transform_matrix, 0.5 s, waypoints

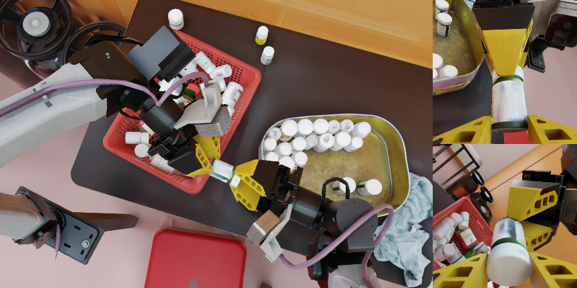R 241 -2 192, -4 100 0, 51 2 86, 30. L 244 54 202, -24 -86 -45, -86 -4 52, 28. Camera 164 8 768, 19 8 -98, 44 -90 1
right matrix: -0.861 0.507 -0.037 0.241 -0.031 0.019 0.999 -0.002 0.507 0.862 -0.001 0.192; gripper: 0.030
left matrix: 0.459 -0.856 -0.237 0.244 -0.510 -0.035 -0.859 0.054 0.727 0.516 -0.453 0.202; gripper: 0.028

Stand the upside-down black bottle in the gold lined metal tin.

right matrix: -0.859 0.511 -0.033 0.238 -0.025 0.022 0.999 -0.004 0.512 0.859 -0.006 0.191; gripper: 0.023
left matrix: 0.459 -0.856 -0.238 0.243 -0.513 -0.036 -0.858 0.054 0.726 0.516 -0.455 0.202; gripper: 0.044
